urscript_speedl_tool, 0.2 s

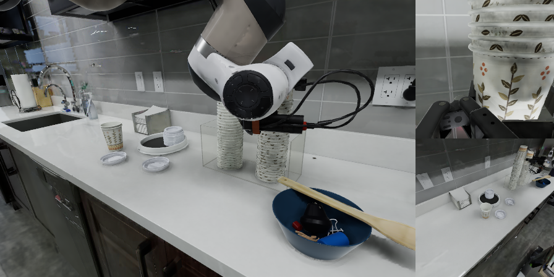R 195 64 611, 42 5 91, -91 0 42, 72. Camera 358, -2 34 94, 100 5 0

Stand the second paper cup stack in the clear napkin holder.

speedl(in_tool([0.000, 0.006, -0.005, -0.01, -0.02, 0.01]), a=5)
rq_move(0)
